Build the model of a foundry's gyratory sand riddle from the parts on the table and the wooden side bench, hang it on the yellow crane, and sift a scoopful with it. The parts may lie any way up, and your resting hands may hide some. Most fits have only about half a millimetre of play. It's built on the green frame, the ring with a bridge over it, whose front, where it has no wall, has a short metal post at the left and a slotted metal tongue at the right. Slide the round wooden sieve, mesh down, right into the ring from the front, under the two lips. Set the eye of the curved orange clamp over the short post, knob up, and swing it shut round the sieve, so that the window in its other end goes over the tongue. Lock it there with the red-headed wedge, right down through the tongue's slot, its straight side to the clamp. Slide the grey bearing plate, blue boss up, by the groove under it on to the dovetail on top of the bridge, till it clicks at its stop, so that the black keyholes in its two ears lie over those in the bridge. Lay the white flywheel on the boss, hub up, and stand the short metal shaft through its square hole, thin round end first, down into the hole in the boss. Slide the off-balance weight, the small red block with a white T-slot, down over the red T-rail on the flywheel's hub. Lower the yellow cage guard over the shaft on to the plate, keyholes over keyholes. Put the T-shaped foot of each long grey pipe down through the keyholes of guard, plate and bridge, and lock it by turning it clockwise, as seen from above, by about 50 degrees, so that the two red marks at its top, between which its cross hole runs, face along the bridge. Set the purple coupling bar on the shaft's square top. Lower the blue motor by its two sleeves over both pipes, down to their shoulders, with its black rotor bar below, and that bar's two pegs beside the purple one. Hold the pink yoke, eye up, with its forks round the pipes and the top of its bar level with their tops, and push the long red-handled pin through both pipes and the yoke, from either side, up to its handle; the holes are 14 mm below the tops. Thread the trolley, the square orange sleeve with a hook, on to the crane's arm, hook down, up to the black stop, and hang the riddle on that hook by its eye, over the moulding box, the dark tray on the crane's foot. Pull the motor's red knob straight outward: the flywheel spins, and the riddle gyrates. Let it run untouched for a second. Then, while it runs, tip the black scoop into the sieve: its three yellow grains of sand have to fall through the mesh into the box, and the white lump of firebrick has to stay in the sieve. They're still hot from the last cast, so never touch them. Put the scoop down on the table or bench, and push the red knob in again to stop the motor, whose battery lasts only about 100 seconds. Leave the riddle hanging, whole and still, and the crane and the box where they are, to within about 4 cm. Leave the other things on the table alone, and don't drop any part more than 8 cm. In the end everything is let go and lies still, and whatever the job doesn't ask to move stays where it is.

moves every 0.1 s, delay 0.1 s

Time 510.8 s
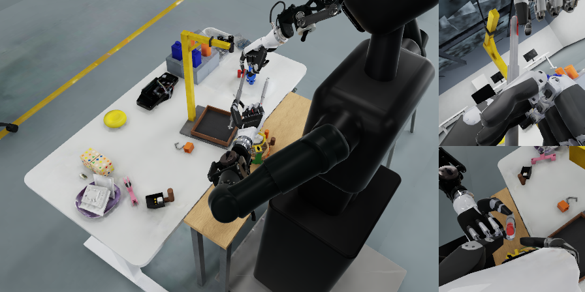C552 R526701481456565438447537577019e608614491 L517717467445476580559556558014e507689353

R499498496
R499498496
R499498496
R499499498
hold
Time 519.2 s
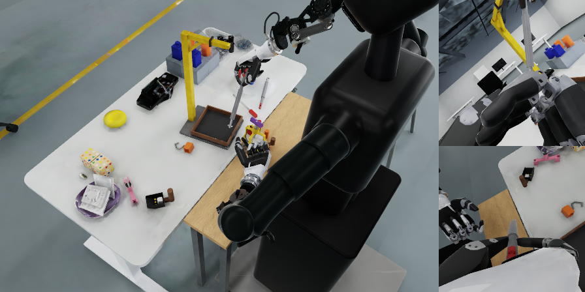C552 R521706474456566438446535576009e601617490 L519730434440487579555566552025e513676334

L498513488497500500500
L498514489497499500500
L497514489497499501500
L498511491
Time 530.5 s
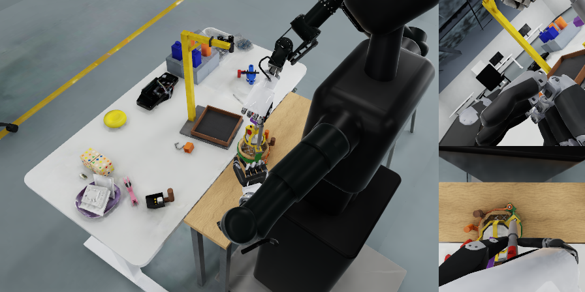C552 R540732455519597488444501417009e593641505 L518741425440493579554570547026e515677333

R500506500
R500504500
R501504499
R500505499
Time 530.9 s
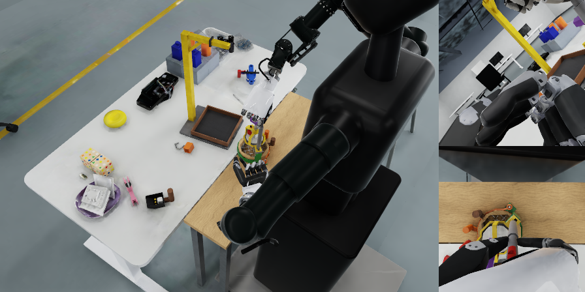C552 R540734455519597488444501417009e593642505 L518741425440493579554570547026e515677333

R500506499
R501505499
R501504499e501507505
R501504499e501508505
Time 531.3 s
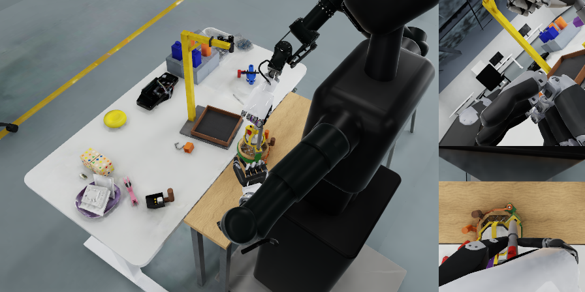C552 R540735455519597488444501417009e592643505 L518741425440493579554570547026e515677333

R500505500
R500505499
R501505498
R501504499
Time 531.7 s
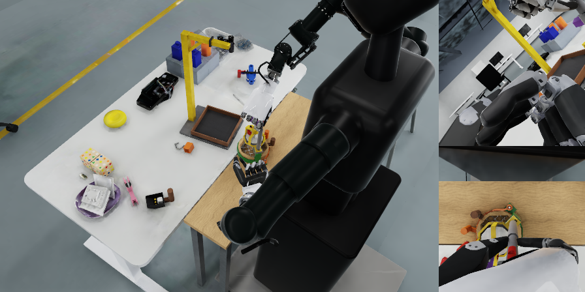C552 R540737455519597488444501417009e592645506 L518741425440493579554570547026e515677333

R500502499
hold
R500500500
hold
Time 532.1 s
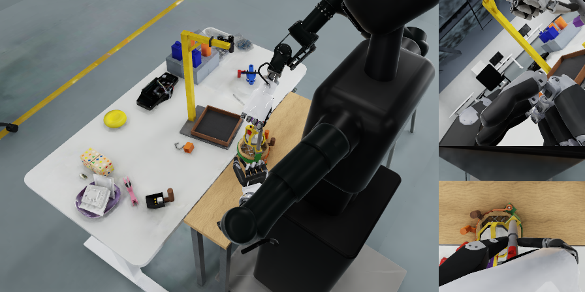C552 R540738455519597488444501417009e592645506 L518741425440493579554570547026e515677333

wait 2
R500500500500504500494
R500500500500508500494
R501500499500509500494
R501500499500509500494
R501500499500509500494
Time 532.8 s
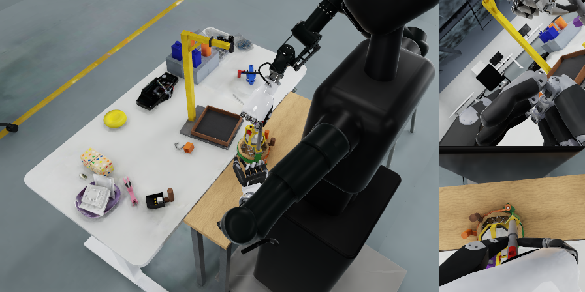C552 R540738455517597486435501424009e593645507 L518741425440493579554570547026e515677333

R501500499500509500494
R501500499500509500494
R501500499500509500494e504503505
R501500499500509499494e504503505
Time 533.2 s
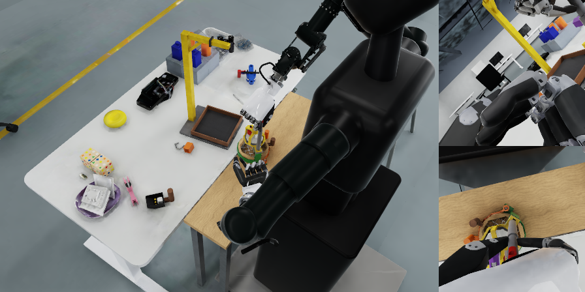C552 R540737455515598484425500433009e594644508 L518741425440493579554570547026e515677333

R501501500500509499494
R501500500500509500494
R501500499500509500494
R501500499500509500494
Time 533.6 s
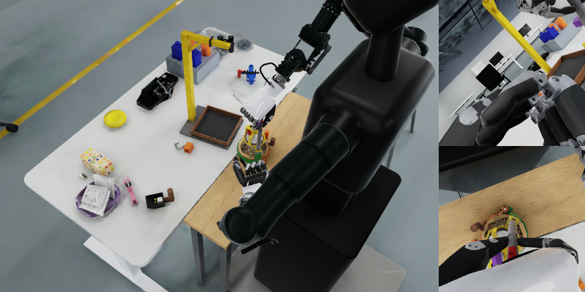C552 R539737455513597482417501444009e595644509 L518741425440493579554570547026e515677333

R501500499500509500494
R501500499500509500494
R501501499500509500494
R501501498500509499494
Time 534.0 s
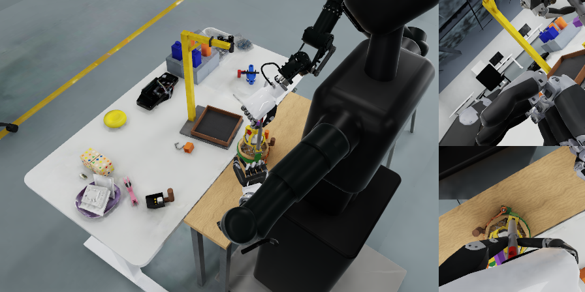C552 R539737455510598480410500457009e595645509 L518741425440493579554570547026e515677333

R501500498500508499494
R501500498500508500494
R501501498500509500494e498506501
R501501498500509500494e497506500
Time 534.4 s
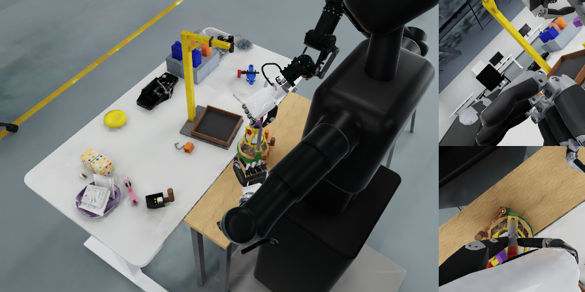C552 R539737455507598479405501469009e594645508 L518741425440493579554570547026e515677333

R502501498500509499494
R501500498500508500494
R501501498500508500494
R501501498499509500494
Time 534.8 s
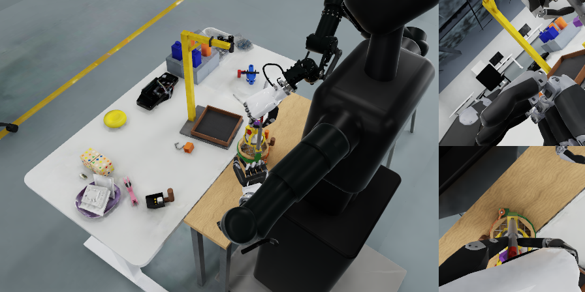C552 R539737455505598479402501482009e592647507 L518741425440493579554570547026e515677333

R501500498499509500494e491494487
R501500498500505500494e492492488
R501500497
hold
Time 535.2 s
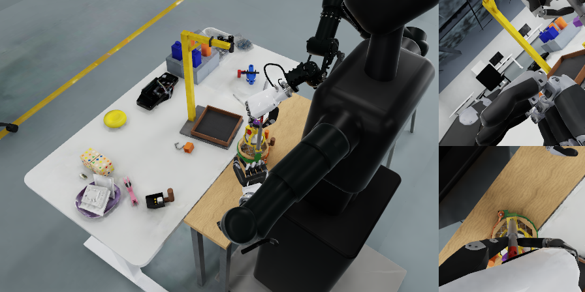C552 R539737455502597478400500492009e590646504 L518741425440493579554570547026e515677333

hold
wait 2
R500500499500503500494
R500500499500508500494
R500500498501504500494
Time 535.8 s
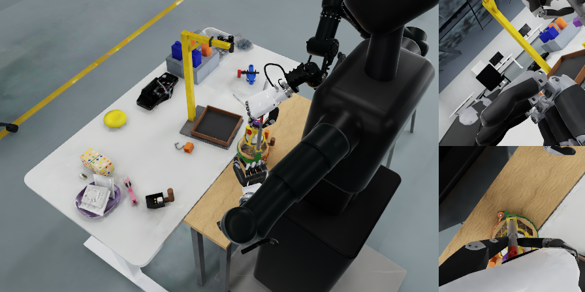C552 R539737455501597477400500497009e589644501 L518741425440493579554570547026e515677333

R500500500500500500494
R500500500500500500494
hold
hold
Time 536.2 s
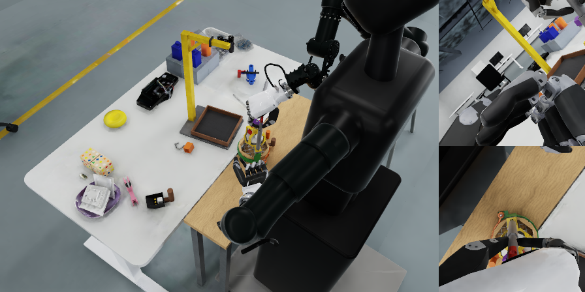C552 R539737455501597477400500499009e587640496 L518741425440493579554570547026e515677333

hold
hold
R500500500500500500516
R500500500500500500516
R500500500500500500510
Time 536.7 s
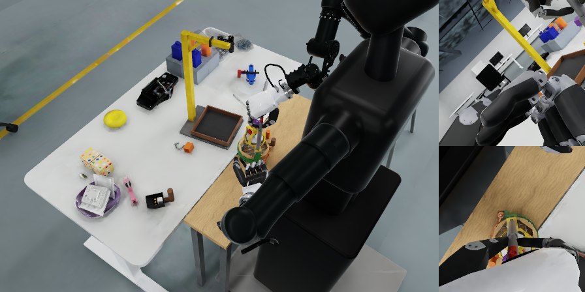C552 R539737455501597477400500499012e587640496 L518741425440493579554570547026e515677333

hold
hold
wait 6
R500496501
R500491502
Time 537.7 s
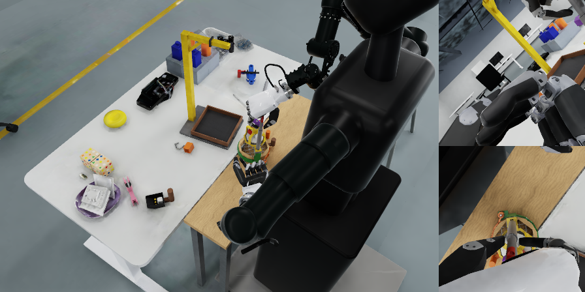C552 R539737455501597478400501499016e587640496 L518741425440493579554570547026e515677333

R499488503
R499488503e505483493
R499488503e504482490
R498487502
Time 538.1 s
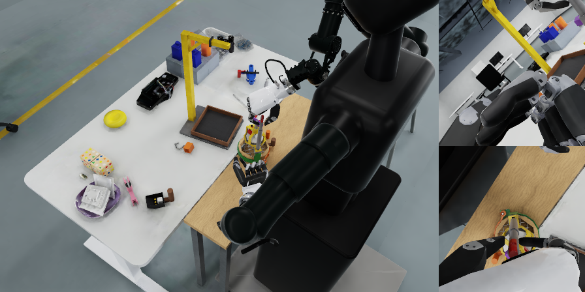C552 R539734456501597477400501500016e589636496 L518741425440493579554570547026e515677333

R498488503
R499488503
R499490506e507487496
R500492508499501501500e506488496
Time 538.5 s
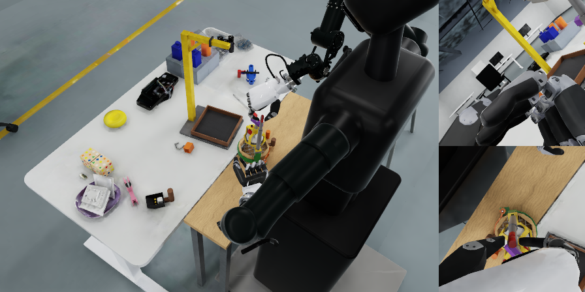C552 R539730457501597477400501499016e591631495 L518741425440493579554570547026e515677333

R500495511499502503500
R501499514498502503500
R502501512498502502500
R502501512498502501500
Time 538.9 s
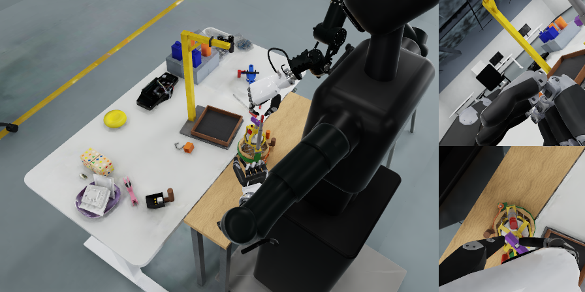C552 R539728462498597476400498501016e593629496 L518741425440493579554570547026e515677333

R503502513498502501500
R503502515498503502500
R503502514498503502500
R503502514498502502500
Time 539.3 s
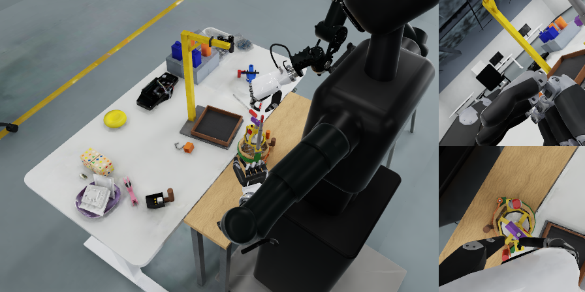C552 R540729467495596474400496504016e596630500 L518741425440493579554570547026e515677333

R502501511
R502502511499502501506
R502502513499502502506
R503503514499503501500
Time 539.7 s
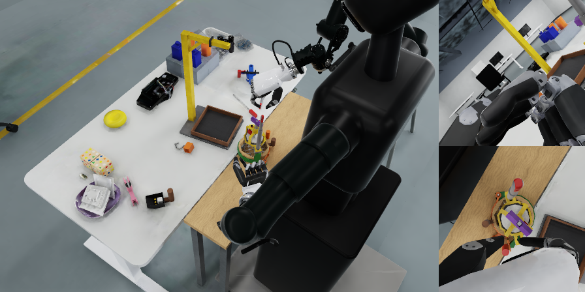C552 R541730472492596473400493506018e598631503 L518741425440493579554570547026e515677333

R503503514499503501500
R502503514499502502500e512510518
R502503514498502502500e514512520
R503504517498504501500
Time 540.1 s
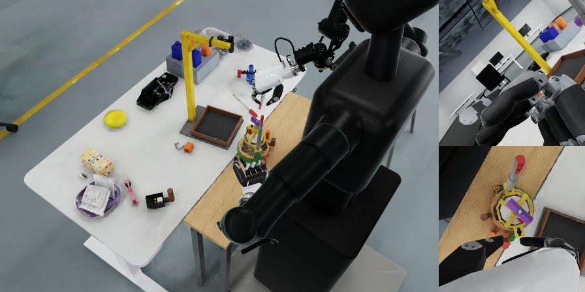C552 R542731477489595472401491508019e601633507 L518741425440493579554570547026e515677333

R503503516499503501500
R502503515
R502504515500502501500e513511515
R502504515500503502500e514513517
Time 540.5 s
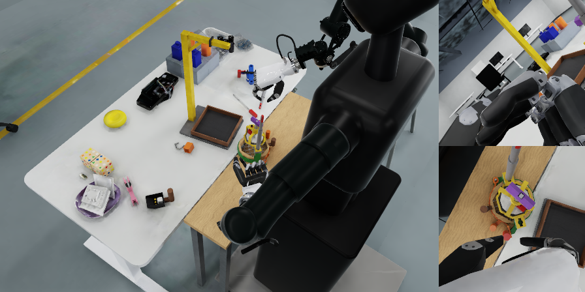C552 R543732483487595472401490511019e604635512 L518741425440493579554570547026e515677333

R503506517499504501500
R503506516500503501500
R502505515
R502505514500502501500e515512513
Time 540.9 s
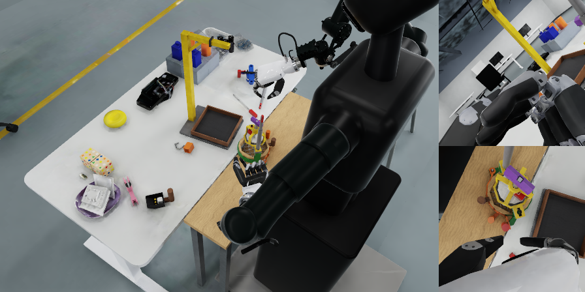C552 R544734489485595472402488514019e609639516 L518741425440493579554570547026e515677333

R502504515500503501500e517514514
R505507517500504500506
R503507515500503501506
R503507514
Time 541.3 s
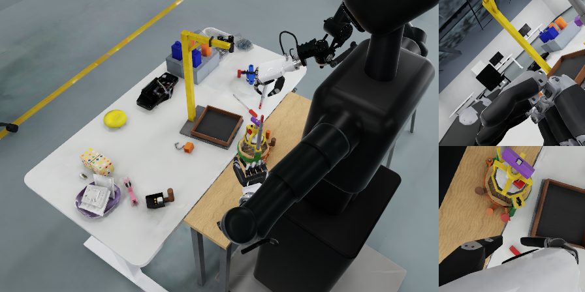C552 R545736494483595473402487517022e613643520 L518741425440493579554570547026e515677333

R503507514501502500500e512511508
R502506515e514512509
R505508516500503500500
R503507515
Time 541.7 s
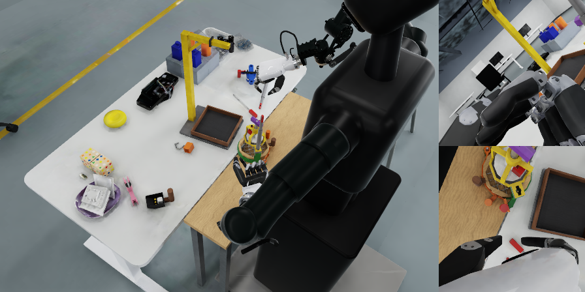C552 R545738500482595475403486518022e617646523 L518741425440493579554570547026e515677333

R503507514501502500500
R503508514
R502508513501502500500e511512506
R502508514e512513507
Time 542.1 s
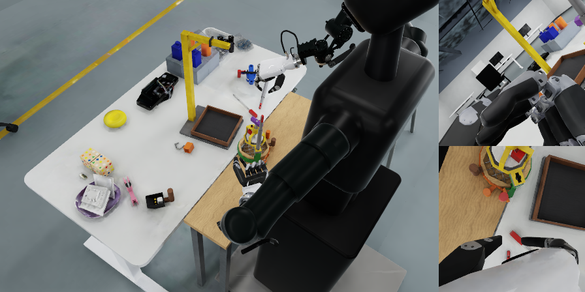C552 R546741505481595476403485520022e618648524 L518741425440493579554570547026e515677333

R506511516501503499500
R504509514
R503508513502501499500
R503508514
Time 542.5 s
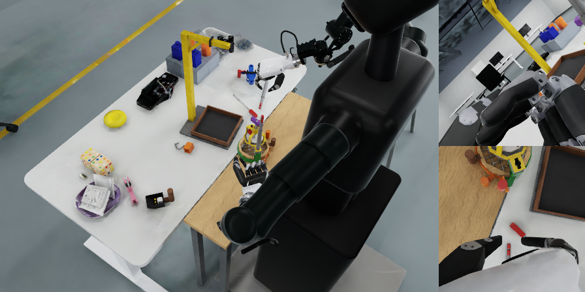C552 R547744510481596478403486522022e621652525 L518741425440493579554570547027e515677333

R503509513501501500500e509512504
R503509513501502500500e510513504
R506512514501503498500
R503510512
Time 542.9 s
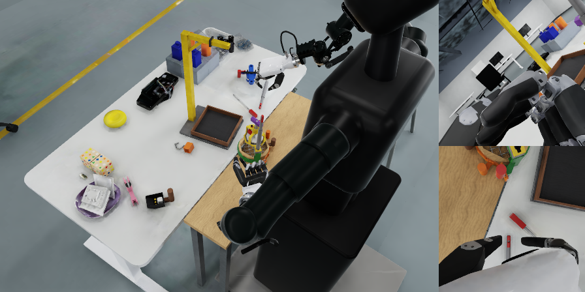C552 R548747515481596481404486523023e623655526 L518741425440493579554570547027e515677333

R502509511502501499500
R503510512
R503510511502500499500e506510502
R503510512e506511502
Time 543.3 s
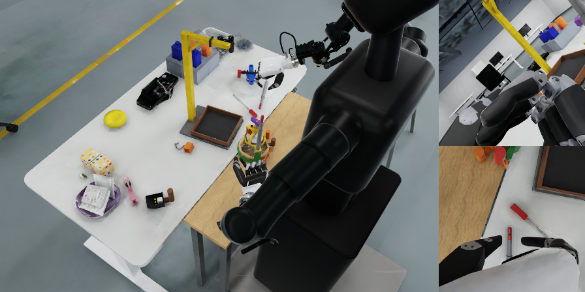C552 R548751520482597483404486523023e623657527 L518741425440493579554570547027e515677333

R505511513501502499500
R504510513501502499500
R503511511501501498500
R503511511502501498500
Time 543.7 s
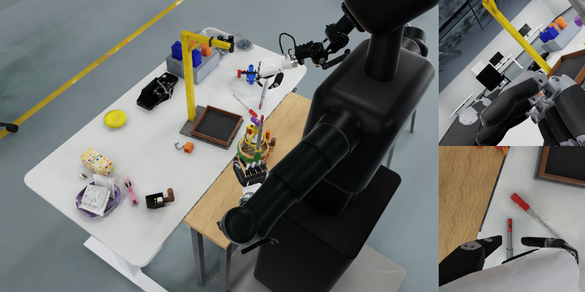C552 R549754525483597485404487524023e624661527 L518741425440493579554570547027e515677333

R502511510
R502511510502500499500e503510501
R503511511502500498500e504511501
R505512511
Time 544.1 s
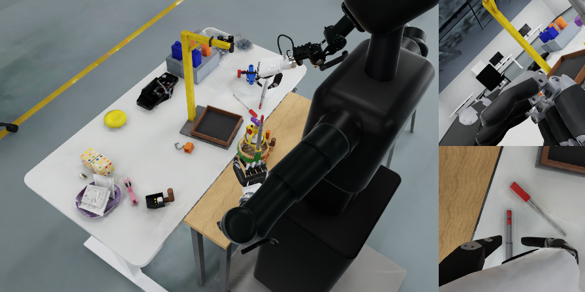C552 R550758529485598488404488524023e624664527 L518741425440493579554570547027e515677333

R504510512501501498500
R502510510502501498500
R502511510
R503512510501500498500
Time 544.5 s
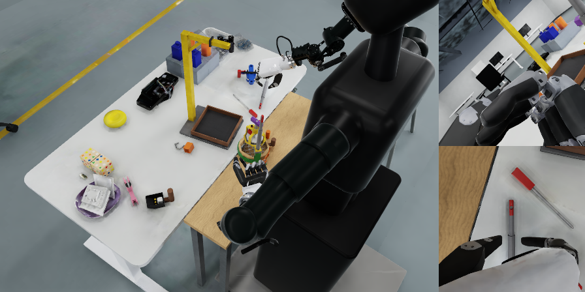C552 R551762534487599491404490525023e624666527 L518741425440493579554570547027e515677333

R503511511502500498500
R502511510
R502511509501500498500
R503511510502500497500
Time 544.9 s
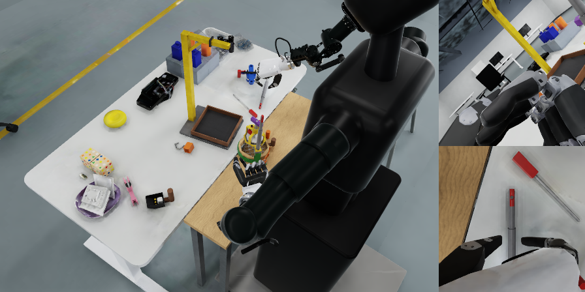C552 R552766538489599493404491525023e623669526 L518741425440493579554570547027e515677333

R502511509
R502508505e502508499
R502507505501500499500
R503508507501501498500
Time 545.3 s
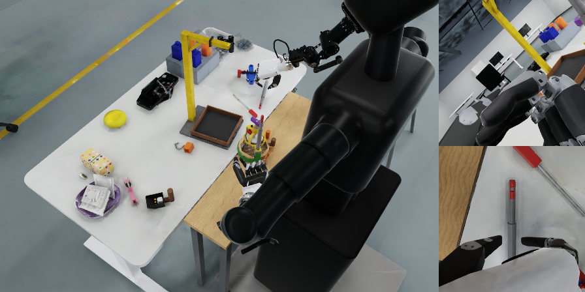C552 R552769542491599495403493524023e622672526 L518741425440493579554570547027e515677333

R502508507501500498500
R501507505
R502507506501500498500
R502506505
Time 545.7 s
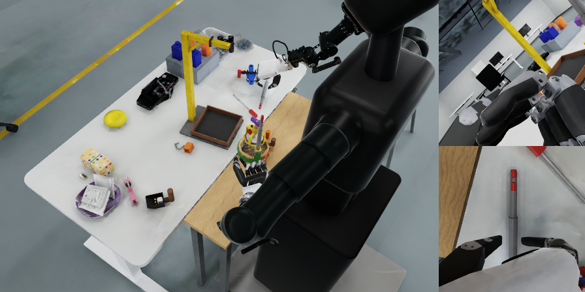C552 R553772545494600496403495524023e621674525 L518741425440493579554570547027e515677333

R501506504
R501506504501500499500
R501505503
R501504502
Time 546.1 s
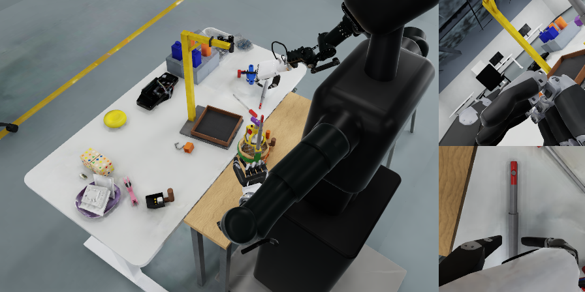C552 R553774546495600498403496525023e620676525 L518741425440493579554570547027e515677333

R501504503500500499500
R501504503
R501504503501500499500
R501504502
